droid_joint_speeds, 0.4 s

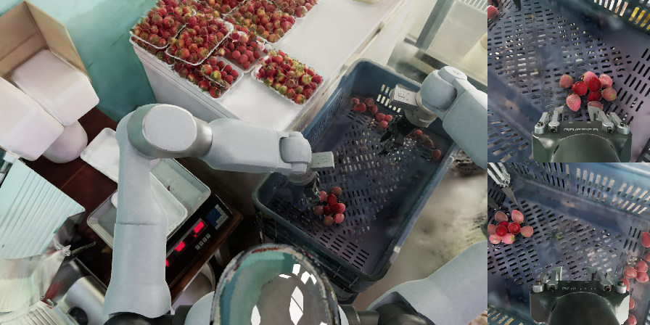R joints -132 -38 76 77 42 -24 -65, 524 -363 239, 4 20 -98, 96 -28 -2, 45. L joints 137 90 -79 -90 -99 29 12, 406 -179 179, 4 -37 -93, -100 2 -5, 44. Camera -30 22 1277, 44 2 -90, 0 -100 -2

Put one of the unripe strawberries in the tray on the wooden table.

[0.00, 0.00, 0.00, 0.00, 0.00, 0.00, 0.00, 0.57, 0.16, 0.04, -0.02, 0.13, 0.08, 0.01, -0.01, 0.56]
